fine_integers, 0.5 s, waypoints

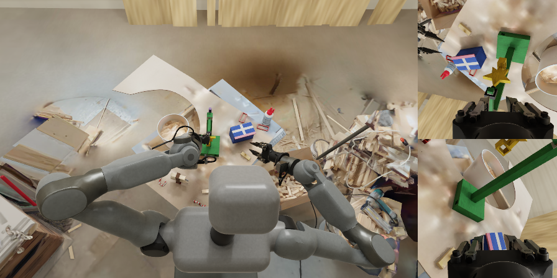R 438 -167 176, 61 61 -50, 65 -2 76, 37. L 409 61 345, 62 -22 -75, 4 97 -25, 31. Camera -119 35 1295, 47 0 -88, 0 -100 -1
43784,-16717,17629,15571,20883,14788,3713,40860,6094,34489,-612,24453,-3249,3132

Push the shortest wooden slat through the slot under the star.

42928,-19229,7812,26191,16589,11594,3776,43668,12902,31759,-5709,26955,-11080,3212
